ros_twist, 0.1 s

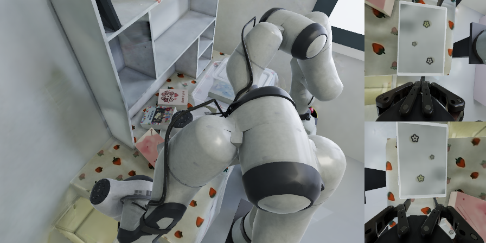R 347 223 79, -1 7 -100, 100 -1 -1, 70. L 350 447 78, -27 -14 -95, -96 -2 27, 0. Camera 153 578 989, 28 -53 -80, -89 -46 0

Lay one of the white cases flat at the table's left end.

right_twist: {linear: {x: -0.006, y: -0.001, z: -0.085}, angular: {x: -0.02, y: 0.02, z: 0.02}}
right_gripper: {position: 0.070}
left_twist: {linear: {x: -0.004, y: 0.024, z: -0.078}, angular: {x: 0.00, y: 0.00, z: 0.00}}
left_gripper: {position: 0.000}
